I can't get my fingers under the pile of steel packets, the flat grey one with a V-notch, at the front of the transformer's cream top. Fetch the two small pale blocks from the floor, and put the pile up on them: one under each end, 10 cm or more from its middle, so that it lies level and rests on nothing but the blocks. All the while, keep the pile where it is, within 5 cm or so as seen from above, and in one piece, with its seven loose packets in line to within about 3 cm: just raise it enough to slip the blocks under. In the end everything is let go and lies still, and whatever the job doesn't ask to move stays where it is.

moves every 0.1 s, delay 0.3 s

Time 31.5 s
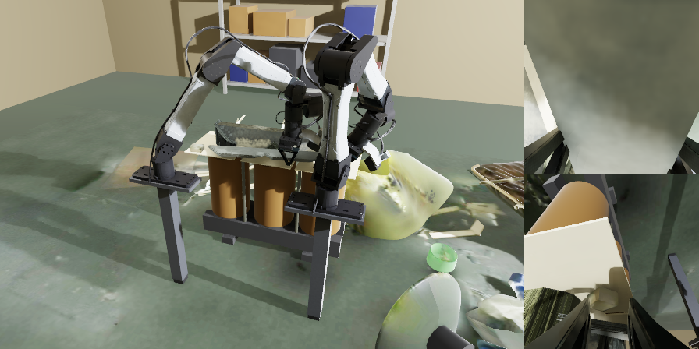C529 R565631502465591525444501417038 L526635522502599512469512406075

R511497494497499499500 L492512495501501500490
R508502496 L489513494
R504505497 L488511494500501501490
R503505498 L488509495
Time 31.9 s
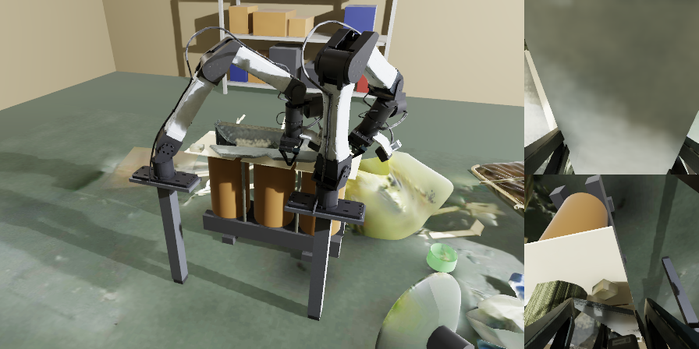C529 R571623500467592521445500416059 L527636522503599514469515406075

R503504498 L488506496
R503504498 L488505496
R502503498 L488505496
R501502499 L488505496
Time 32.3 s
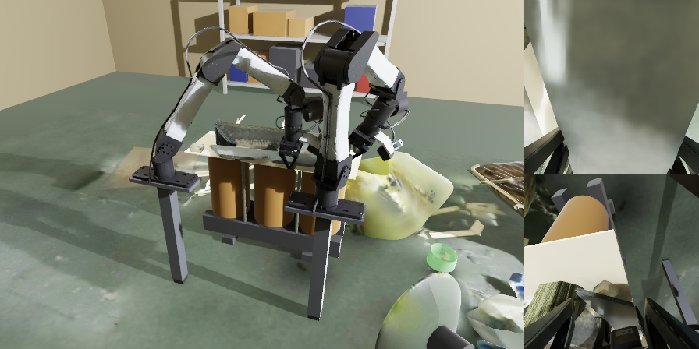C529 R572623499468592521446500416059 L527638522504599515468516407075

L488505496
L489505496
L490505497499499503490
L492505497499499503490
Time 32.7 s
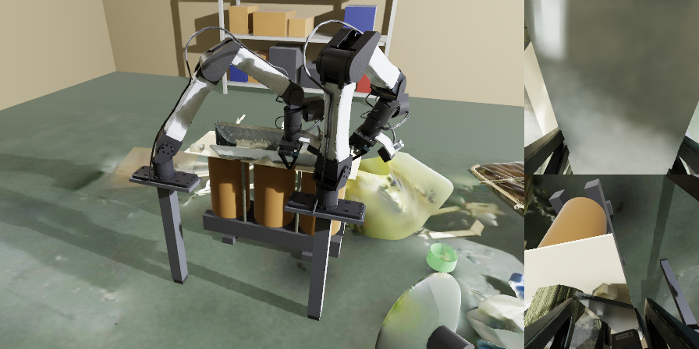C529 R572624499467592519446498416059 L527638522505599516468517407075

L493505498499498503490
L494504498499498502490
L495504499
L495504499
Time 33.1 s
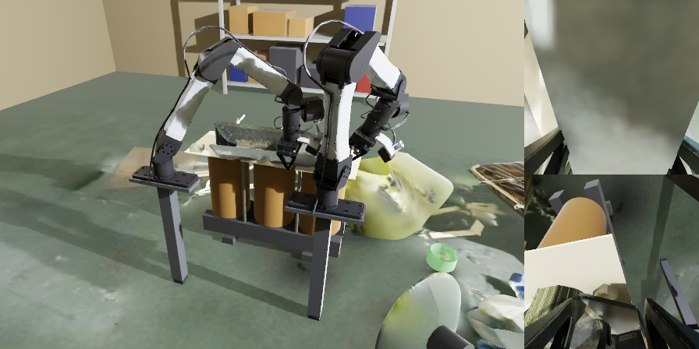C529 R572624499467592519446498416059 L526638521506599515467516407075

L497504499
L497504499
L497504499
L497504499
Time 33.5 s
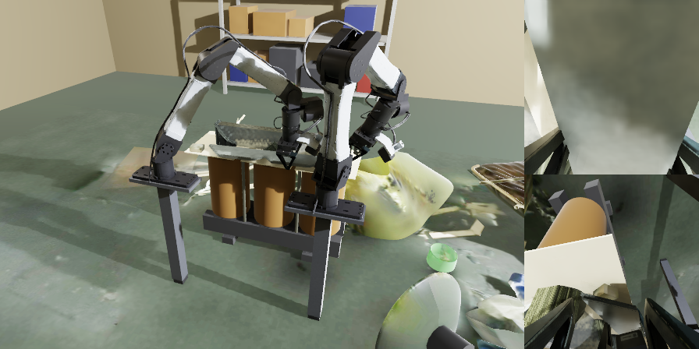C529 R572624499467592519446498416059 L526638521506599516466517407075

L497504499
L497504499
L498503498
L498503498
L498503498
L498503499
L498503499
L498503499499499501523
L498503498499499501523
L499503499500499501519
L500513498
L498519498498502504500
L497519498498502505500
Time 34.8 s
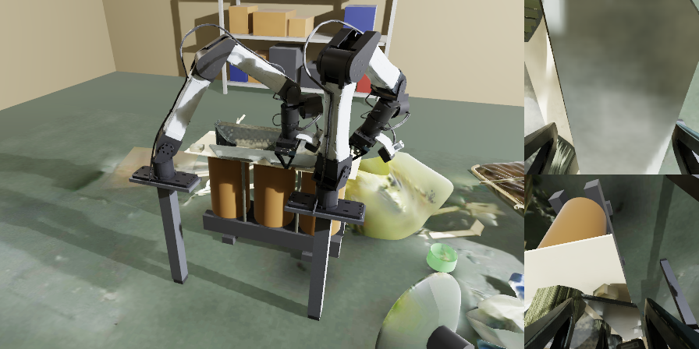C529 R572624499467592519446498416059 L525635521507598517469518407097

L497506496498502504500
L497489494498502503500
L496465494
L497448495500501496500
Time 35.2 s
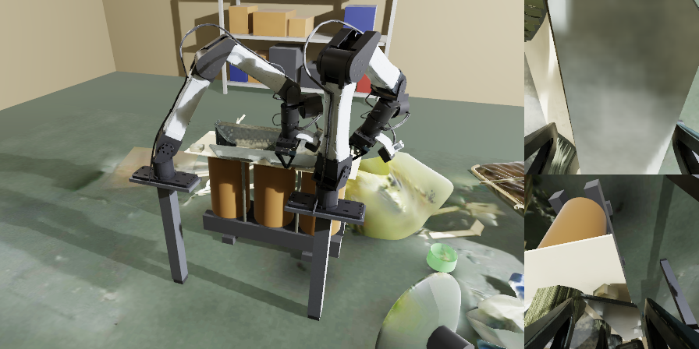C529 R572624499467592519446498416059 L525636521505598517469518406097

L494447499500487492500
L491452503500473488500
L481466507499461488500
L469478510497453490500
